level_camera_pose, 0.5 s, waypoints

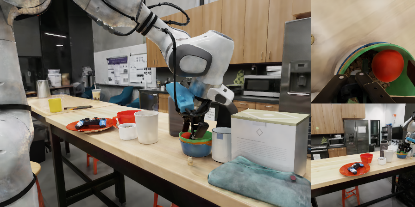R 103 220 681, -23 91 35, -24 -40 89, 55. Camera 282, -1 15 99, 100 4 0
R526555420477591535476460589055

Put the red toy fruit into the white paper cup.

R526556420478591535477460589056
